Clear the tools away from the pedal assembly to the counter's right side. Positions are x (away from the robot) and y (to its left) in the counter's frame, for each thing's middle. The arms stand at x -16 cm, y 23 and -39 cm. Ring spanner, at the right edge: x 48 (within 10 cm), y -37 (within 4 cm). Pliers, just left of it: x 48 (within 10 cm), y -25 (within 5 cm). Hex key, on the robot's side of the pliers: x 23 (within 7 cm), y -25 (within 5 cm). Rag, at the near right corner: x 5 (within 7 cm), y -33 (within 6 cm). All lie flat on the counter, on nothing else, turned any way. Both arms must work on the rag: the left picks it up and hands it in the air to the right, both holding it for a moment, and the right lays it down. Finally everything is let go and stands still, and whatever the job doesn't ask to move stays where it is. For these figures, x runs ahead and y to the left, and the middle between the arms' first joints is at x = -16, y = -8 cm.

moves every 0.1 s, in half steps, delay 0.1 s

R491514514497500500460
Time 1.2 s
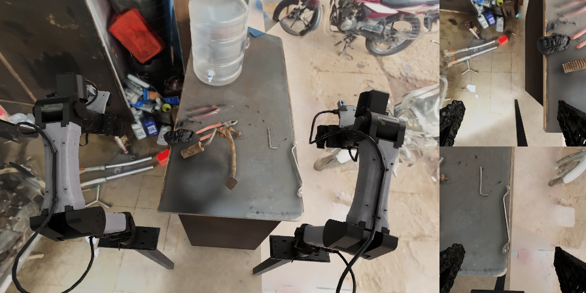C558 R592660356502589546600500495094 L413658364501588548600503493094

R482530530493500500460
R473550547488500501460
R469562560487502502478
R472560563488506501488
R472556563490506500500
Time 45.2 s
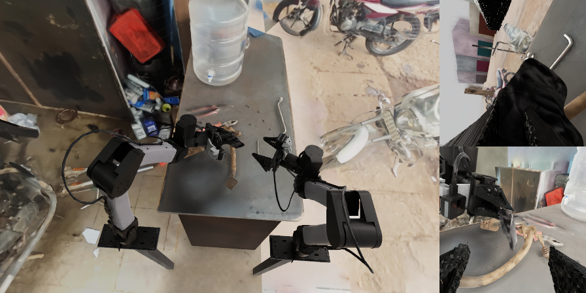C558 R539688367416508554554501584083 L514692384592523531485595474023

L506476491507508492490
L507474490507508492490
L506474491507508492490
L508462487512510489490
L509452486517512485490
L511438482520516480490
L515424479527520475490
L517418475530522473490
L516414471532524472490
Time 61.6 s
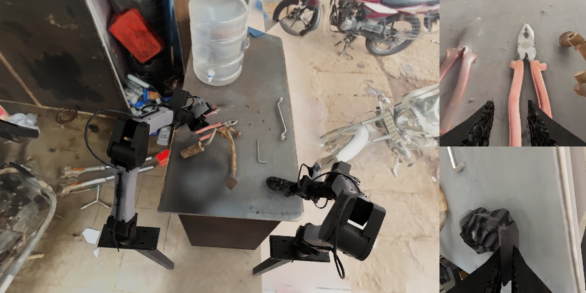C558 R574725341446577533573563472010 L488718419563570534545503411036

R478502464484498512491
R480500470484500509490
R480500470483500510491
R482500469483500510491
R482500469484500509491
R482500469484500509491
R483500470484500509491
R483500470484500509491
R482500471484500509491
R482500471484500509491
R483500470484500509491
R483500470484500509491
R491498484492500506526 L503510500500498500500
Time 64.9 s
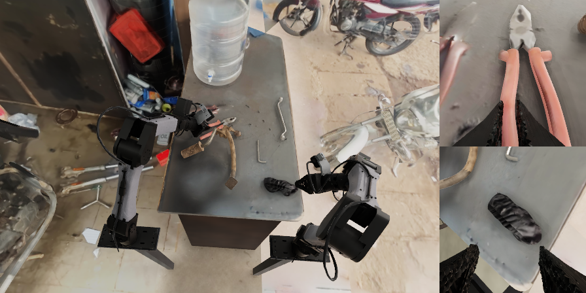C558 R579706339444578527581546536064 L490729421563568538546506412015

R476462481515450484500 L489520485490498503490
R475462483515450484500 L485506493490498503490
R474464482515450484500 L481494504490498503490
R474464482515450484500 L475480513490498503490
R474464482515450484500 L475464521490500503490
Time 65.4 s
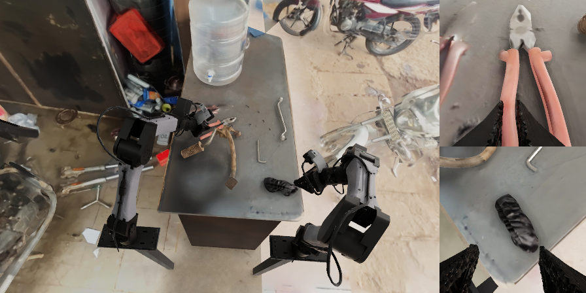C558 R576702340445580523570530565064 L490729421563568537546505412015

R475464483514452485500 L473448527493498500490
R477464485514452485500 L471432531
R478466484514456485500 L477408527
R478468484512458486500 L487384522
R478472484508462487500 L496364518507504492490
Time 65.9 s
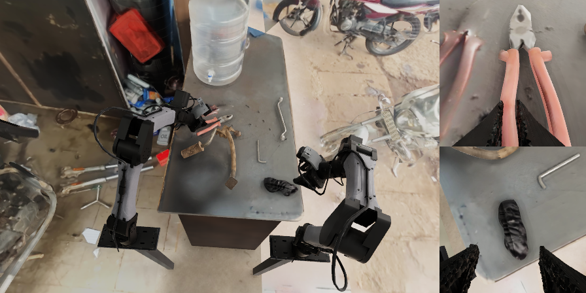C558 R574698342447582520551512585064 L486725423560573533548500412015

R479474485506464488500 L501350514510504493490
R481478487505468489500 L499334513511504492490
R487484482500478493500 L500354510513504491490
R488488484498480494500 L498348507513502491490
R487492492494486495500 L497340502513502491490
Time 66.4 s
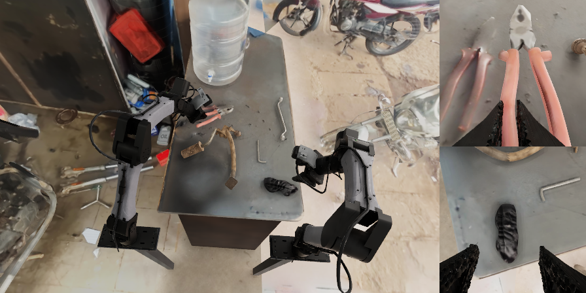C558 R572695344449584519535499594064 L486714425558575531548499412015

R488492491492490496500 L498348504515502489490
R486494498490492497500 L500334507518502487490
R490496500492496496500 L500334500516504488490
R492494499493496498500 L499350498515504489490
R494494502493498498500 L500348497516504488490
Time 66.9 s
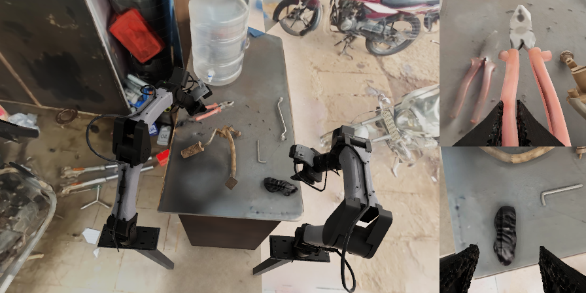C558 R570695345449584517529499596064 L486701426558575531548499412015

R497494502493500498500 L498386491512504489490
R497494500493500498500 L504414472507504490490
R498494497493500498500 L510436460508504491490
R496492495495502496500 L512448456510504490490
R498492497495502496500 L516436464516502488490
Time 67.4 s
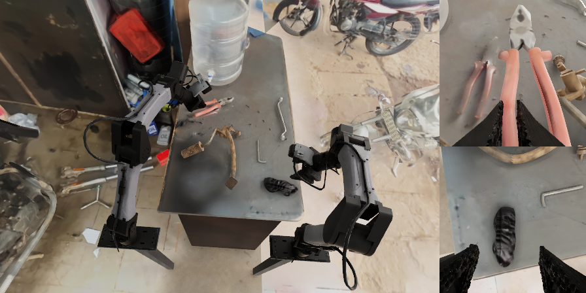C558 R570695346449584516528499596064 L485698423557577528548497412015

R496492495495502496500 L521412482525502484490
R498492494493502498500 L522392499530502480490
R498492494493502498500 L521388505530500480490
R498492494493502498500 L516394505529500482490
R498492494493502498500 L516402498526500481490
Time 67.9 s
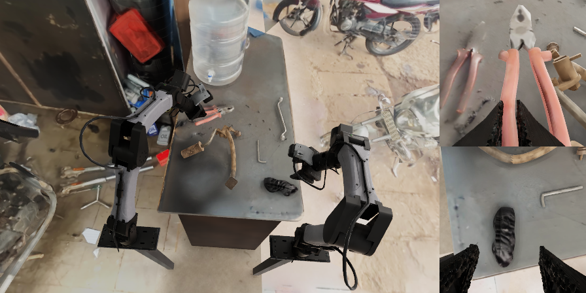C558 R570695346449584516528499596064 L486703418556578526547496412015

R498492494493502498500 L518406497524500482490
R497494492493502498500 L518406497524500482490
R496498488493502500500 L518404501524500482490
R496502488491502502500 L517398503524500482490
R498502487491502502500 L515394507524500482490
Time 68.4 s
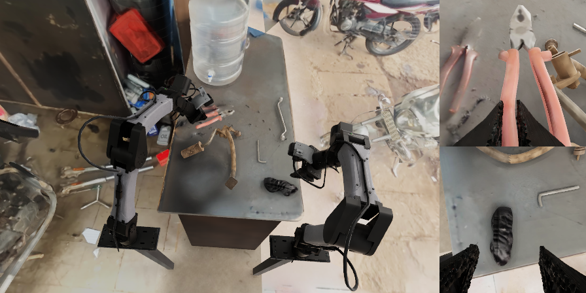C558 R570694347450585517528498596064 L487706416556578527548496412015

R498502487493502500500 L513392508524500482490
R498500487493500500500 L513392508524502482490
R496500488494500502500 L513394508524502482490
R496500488494500502500 L512394506523502483490
R496500488494500502500 L512394506523502483490
R496500488494500502500 L512394506523502483490
R496500488494500502500 L512394506523502483490
R496500488494500502500 L512394506523502483490
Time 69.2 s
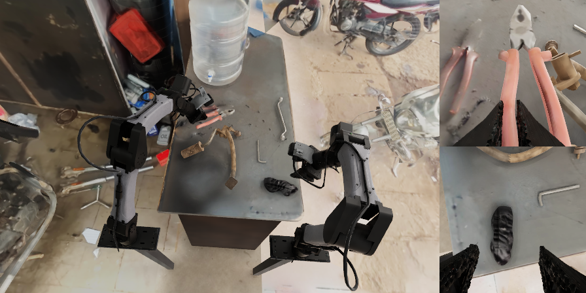C558 R570694347451585516529498596064 L487705416556578527548496412015

R496500488494500502500 L512400506523502483490
R497500492 L512414506519502486490
R498500494 L511442502513502488490
L510468500506502491490
L509480498502502493490
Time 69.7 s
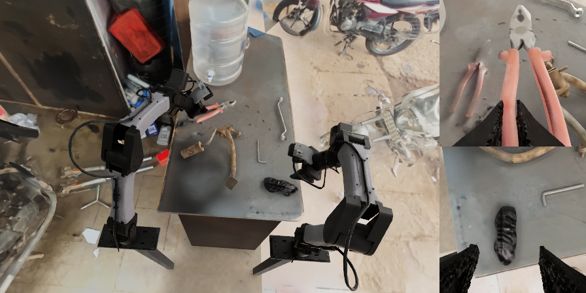C558 R569694346450585515529500596064 L487695417559573535548503412015

L508482497502502493490
L509482496502502493490
L508482497502502493490
L508482497502504493490
L509482496502504493490
L509482496502504493490
L508482497502504493490
L508482497502504493490
L509482496502504493490
R494502502500508497481 L509482496502504493490
R491506504498514494481 L508482497502504493490
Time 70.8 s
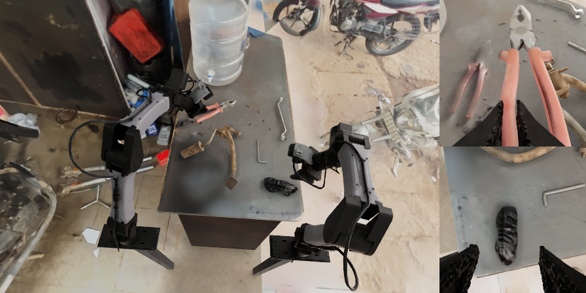C558 R569694346450585514529501596060 L487695417559573535548503413015

R485512506497526490490 L508482497502504493490
R484516509500538483500 L509482496502504493490
R484520512499548478500 L509482496502504493490
R487520519501556477500 L508482497502504493490
R493522528501562474500 L508482497502504493490
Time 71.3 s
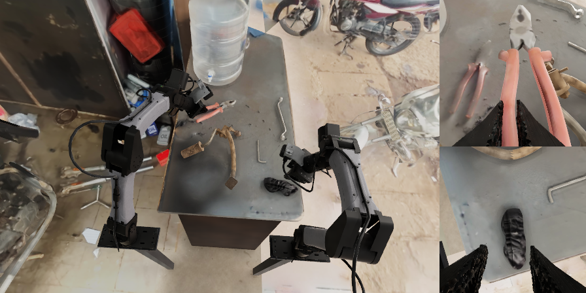C558 R564696344458590514542505591046 L487695417559573535548503413015

R497522530501564474500 L509482496502504493490
R499520533504566475500 L509482496502504493490
R499518533505568474500 L508482497502504493490
R499516533508568474500 L508482497502504493490
R499514533508568474500 L508482497502504493490
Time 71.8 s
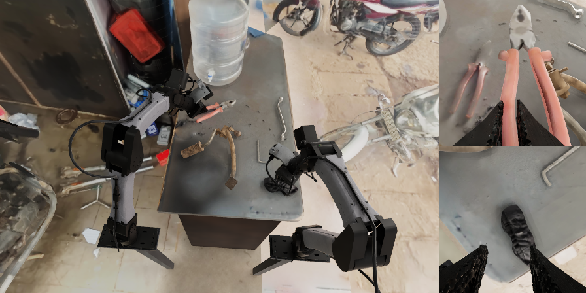C558 R558700344478596517567502574046 L487695417559573535548503413015

R502516533508568474500 L509482496502504493490
R502518533507568475500 L508482497502504493490
R500516537508568474500 L508484497502502493490
R497508540511566475500 L506484498502502496490
R496504538512566476500 L506484498
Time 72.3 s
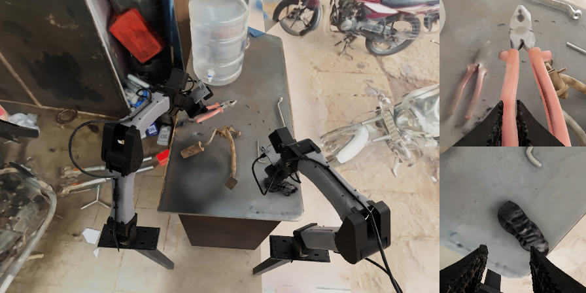C558 R555705345500599516587492549046 L488694417560572535548502412015

R496506532511564475500 L505484496
R499508523508564474500 L505484496
R499510518505564474500 L505484496
R501512514504562472500 L505484496
R501514512503562470500 L505484496
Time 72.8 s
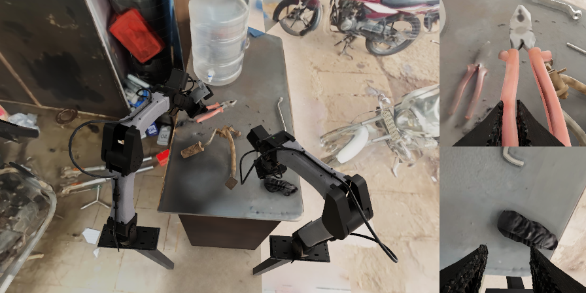C558 R550708349519598512596479517046 L488694417560572535548502412015

R502516509502558472500 L505484496
R504518505502556472500 L505486496
R507516502503550473500 L503486498
R510514500502544476500 L503488498
R514522499503530480500 L503492500
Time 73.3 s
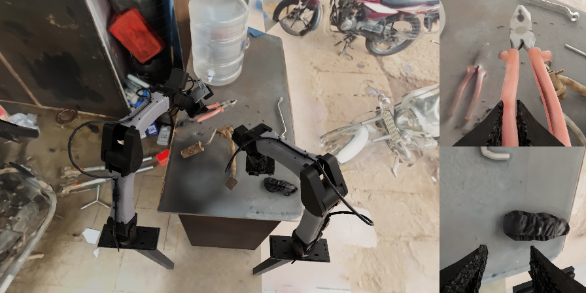C558 R547713351533594500594467487046 L488693417561571534547502412015

R517528500504520482500 L503494500
R517538500505510486500 L503494500
R517548500503504488500 L503494500
R517558503505502489500 L501494502
R512562509506500491500 L501494502
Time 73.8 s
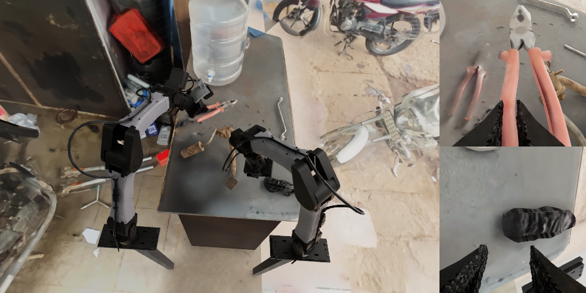C558 R548718350537593494590463478046 L488693417561571534547502412015

R509564513507500492500 L501494502
R509562513508500494500 L501494502
R508560511508498494500 L501496502
R508556511509498496500 L501494502
R508542511509500496486 L501494502
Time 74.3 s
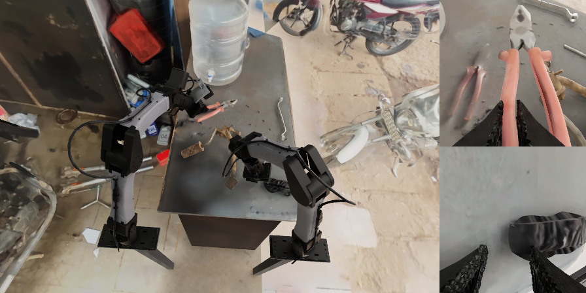C558 R548727349538592493590461478046 L488693417561571534547502412015

R508534511508500494486 L501496502
R507534512508500494480 L501494502
R509532508506500495487 L501496502
R506532508508500497481 L501494502
R505534506506500498488 L501496502
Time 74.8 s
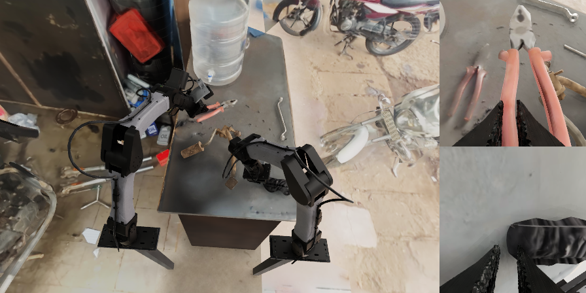C558 R549729350540592495589460478018 L488693417561571534547502412015

R502534509506500498485 L501496502
R499534508506500501491 L501496502
R499534508506500501492 L501496502
R499534508506500501492 L501496502
R499534508506500501492 L501496502
R499530508 L501494502
R500526507 L501496502
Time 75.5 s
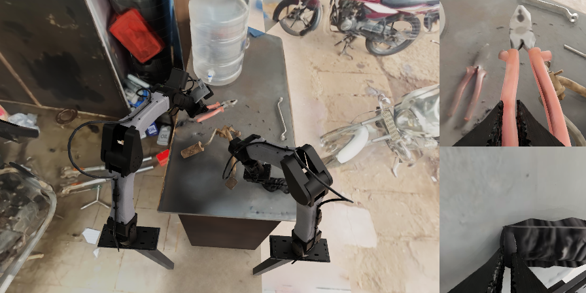C558 R550729350541591495588459478008 L488693417561571534547502412015

R500520507 L501496502
R500516507
R502502506
R503488508
R506472505
R509454506
R514440505
R517426503
R526422498
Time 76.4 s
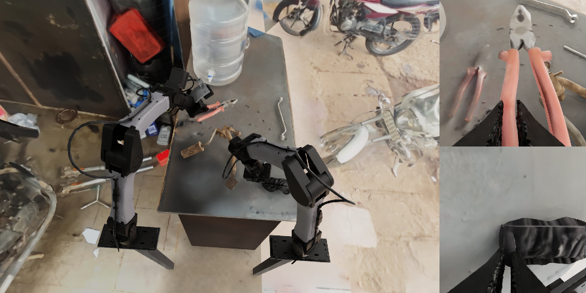C558 R549726350541591496589459478008 L489693417561571535547502412015

R535422494
R540428490
R545432490
R538442492
R535448494
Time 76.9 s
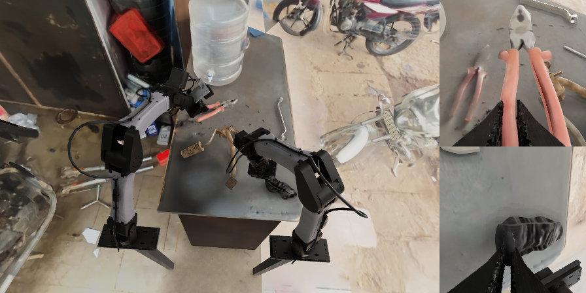C558 R553718349539592497589461476008 L489693417561571535547502412015

R526458495
R522464499
R520468500
R518468501
R520468503
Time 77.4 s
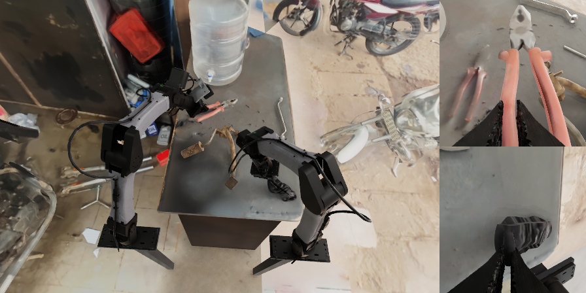C558 R554716348540592495589460477008 L489692417561571535547502412015

R520468503
R517468503
R517468503
R517468503
R517468503
R517468503
R515472504
R512482503
R510494503
R506500501
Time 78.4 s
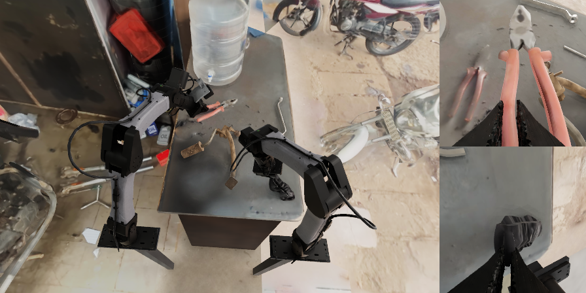C558 R556712348539592497589461477008 L489692417561571535547502412015

R504500502
hold
hold
R502502503
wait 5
R496510498504500499492
R492518493512498499492
R486530488516498498492
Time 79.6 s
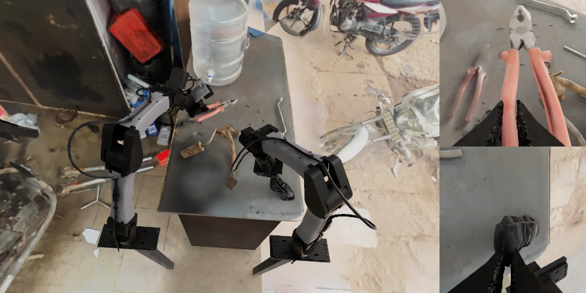C558 R557712348541591497589460477008 L489692417561571535547502412015

R482538486520498497492
R475542493523498501492
R474544499524500502492
R477542502522504503492
R475542503521504505492
